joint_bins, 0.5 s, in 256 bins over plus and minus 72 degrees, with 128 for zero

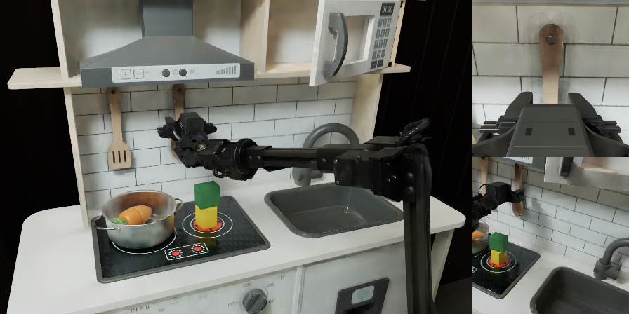R joints 23 13 2 -121 30 123, 477 123 166, 100 -6 1, -6 -100 1, 34. Camera -196 334 391, 83 -40 -38, -42 -91 3

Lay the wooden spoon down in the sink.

126 133 120 130 125 125 168
